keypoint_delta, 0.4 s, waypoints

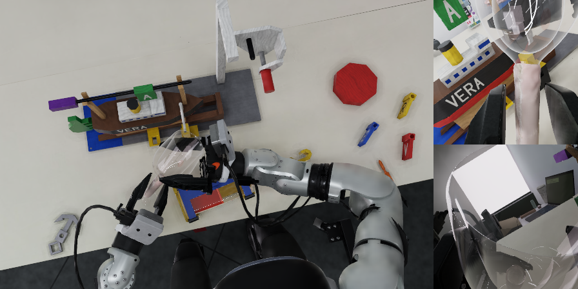R -85 669 102, -97 -23 2, -10 51 86, 68. L -108 721 71, 37 18 91, 85 34 -41, 27. Camera 844, 0 98 19, 100 0 0

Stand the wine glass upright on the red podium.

R500502500499507518504482486 L487492470504500498496497502
